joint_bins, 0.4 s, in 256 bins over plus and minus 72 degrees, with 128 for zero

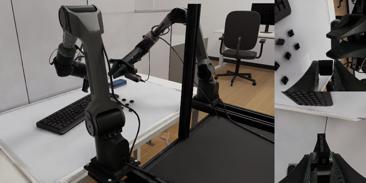R joints 14 111 -60 84 63 37, 322 -23 168, 0 92 -38, -99 -6 -16, 24. L joints -13 101 -51 -87 58 54, 315 45 180, 12 -90 -42, -15 -43 89, 15. Camera -427 667 480, 61 -70 -36, -75 -66 0

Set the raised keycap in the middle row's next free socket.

128 128 128 128 128 128 60 128 128 128 128 128 128 20
